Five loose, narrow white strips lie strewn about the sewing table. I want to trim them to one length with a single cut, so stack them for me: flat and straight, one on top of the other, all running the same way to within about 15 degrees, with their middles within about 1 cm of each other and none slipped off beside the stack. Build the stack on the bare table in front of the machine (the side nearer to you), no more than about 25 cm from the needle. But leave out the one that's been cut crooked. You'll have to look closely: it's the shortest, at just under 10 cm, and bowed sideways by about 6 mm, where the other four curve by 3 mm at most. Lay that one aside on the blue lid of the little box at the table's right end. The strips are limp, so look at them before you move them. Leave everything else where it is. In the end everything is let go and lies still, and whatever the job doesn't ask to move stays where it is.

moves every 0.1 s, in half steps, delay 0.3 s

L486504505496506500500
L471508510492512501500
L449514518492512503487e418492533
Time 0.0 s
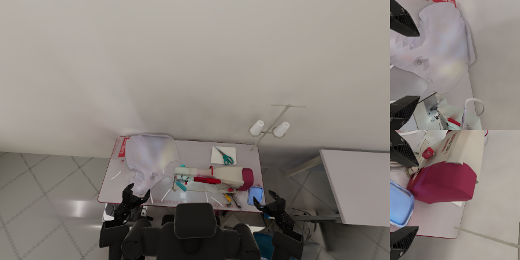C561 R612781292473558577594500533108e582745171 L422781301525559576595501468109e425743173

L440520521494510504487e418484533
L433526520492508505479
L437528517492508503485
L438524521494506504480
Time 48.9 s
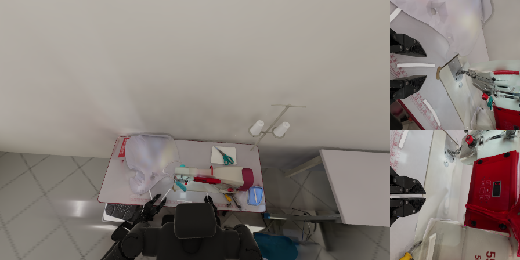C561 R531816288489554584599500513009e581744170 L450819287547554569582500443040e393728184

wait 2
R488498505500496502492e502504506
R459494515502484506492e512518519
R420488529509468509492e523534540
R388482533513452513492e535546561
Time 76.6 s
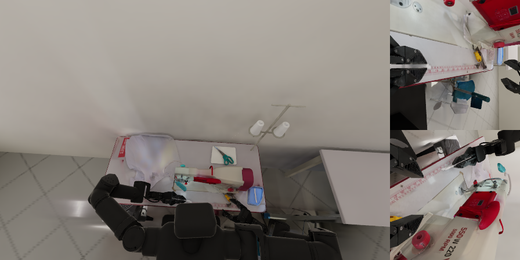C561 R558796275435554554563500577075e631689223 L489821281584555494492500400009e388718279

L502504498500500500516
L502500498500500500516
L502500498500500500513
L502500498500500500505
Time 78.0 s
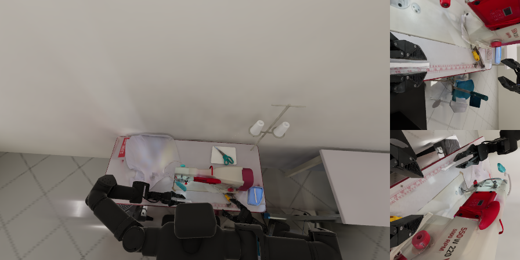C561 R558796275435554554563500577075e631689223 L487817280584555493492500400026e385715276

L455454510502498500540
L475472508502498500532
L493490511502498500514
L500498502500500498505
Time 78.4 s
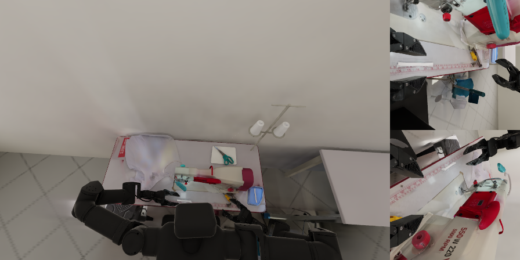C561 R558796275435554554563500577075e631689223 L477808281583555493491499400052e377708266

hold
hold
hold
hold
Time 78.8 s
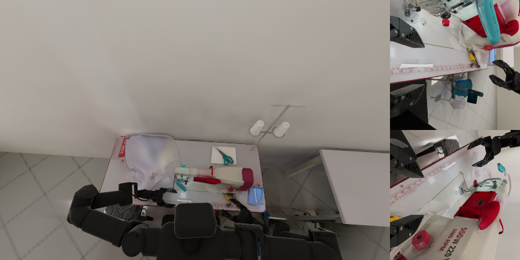C561 R558796275435554554563500577075e631689223 L475806282584554493492500400075e375707261

hold
hold
hold
hold
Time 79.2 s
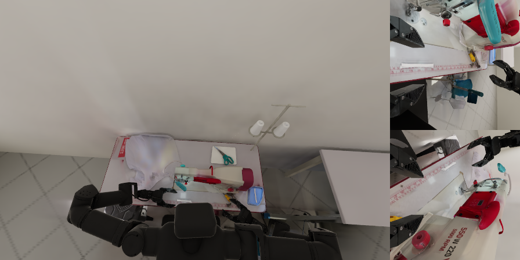C561 R558796275435554554563500577075e631689223 L475806282584554494492500400075e375707261

hold
hold
hold
hold
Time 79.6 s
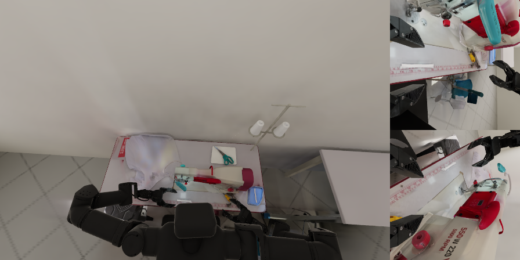C561 R558796275435554554563500577075e631689223 L475806282584554494492500400075e375707261

hold
hold
hold
hold
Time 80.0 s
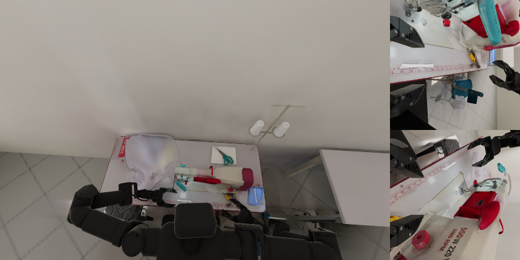C561 R558796275435554554563500577075e631689223 L475806282584554494492500400075e375707261

done
